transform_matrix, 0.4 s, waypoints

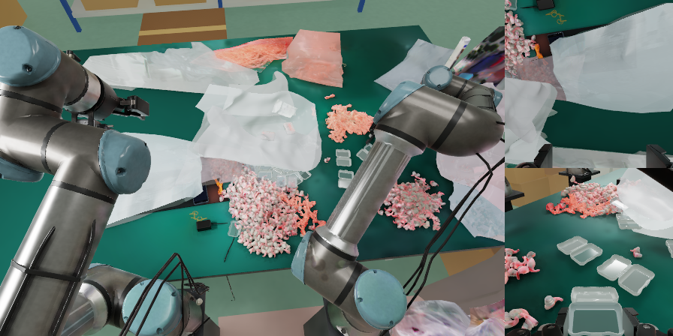R 548 -439 41, -47 67 -57, 82 58 0, 54. L 373 309 436, 49 0 -87, 2 100 1, 87. Camera -114 24 934, 55 -1 -83, -4 -100 -2
right matrix: -0.328 0.817 -0.475 0.548 0.470 0.577 0.668 -0.439 0.819 -0.005 -0.573 0.041; gripper: 0.054
left matrix: -0.870 0.021 0.493 0.373 0.024 1.000 0.001 0.309 -0.493 0.013 -0.870 0.436; gripper: 0.087

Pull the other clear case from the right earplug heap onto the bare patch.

right matrix: -0.327 0.816 -0.476 0.547 0.470 0.578 0.668 -0.439 0.820 -0.005 -0.572 0.019; gripper: 0.013
